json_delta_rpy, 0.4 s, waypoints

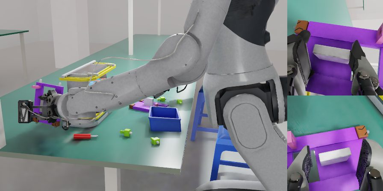R 290 -120 61, 47 77 -43, 87 -48 10, 56. L 569 251 104, 84 -48 -24, 10 -29 95, 45. Camera -28 1159 452, 25 -92 -29, -97 -26 0

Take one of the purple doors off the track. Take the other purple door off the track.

{"right": {"position": {"x": -4.9, "y": -9.8, "z": 28.2}, "rotation": {"roll": -0.1, "pitch": -0.1, "yaw": -0.1}, "grip": 0.48}, "left": {"position": {"x": -89.4, "y": 25.8, "z": 1.6}, "rotation": {"roll": 36.2, "pitch": -9.4, "yaw": -17.3}, "grip": 0.00}}
